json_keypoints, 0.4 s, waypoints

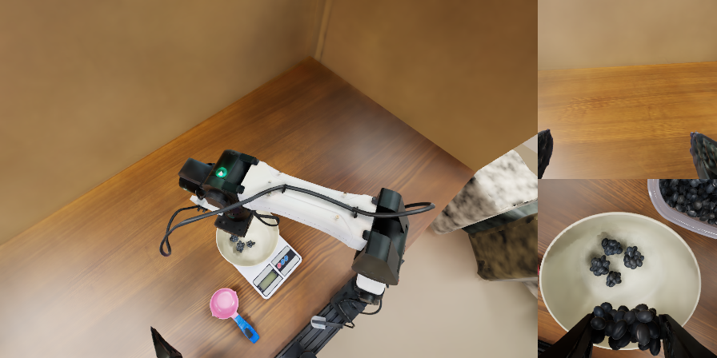R 316 -86 169, 1 3 -100, 48 -88 -2, 40. L 244 240 167, 99 -7 -11, -8 -100 -5, 96. Camera 144 -32 766, 33 -28 -90, -64 -77 0
{"right": {"points": [315.4, -89.5, 288.9, 302.1, -60.0, 169.6, 330.8, -112.6, 168.4]}, "left": {"points": [125.2, 248.1, 180.5, 239.7, 181.9, 163.9, 248.6, 297.4, 169.6]}}

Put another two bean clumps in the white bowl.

{"right": {"points": [309.7, -94.8, 242.1, 296.6, -67.5, 122.4, 325.1, -118.2, 121.9]}}
